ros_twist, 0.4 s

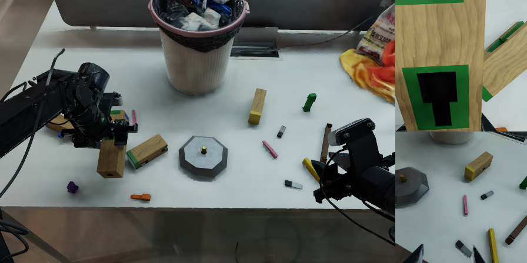R 307 -224 214, 72 38 -58, 47 -88 0, 38. L 392 235 88, 15 -11 -98, 5 -99 12, 48. Camera -2 12 716, 58 2 -81, 6 -100 2

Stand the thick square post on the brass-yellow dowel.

right_twist: {linear: {x: 0.000, y: 0.000, z: 0.000}, angular: {x: 0.00, y: 0.00, z: 0.00}}
right_gripper: {position: 0.039}
left_twist: {linear: {x: 0.000, y: -0.084, z: 0.069}, angular: {x: -0.28, y: -0.52, z: -0.40}}
left_gripper: {position: 0.034}
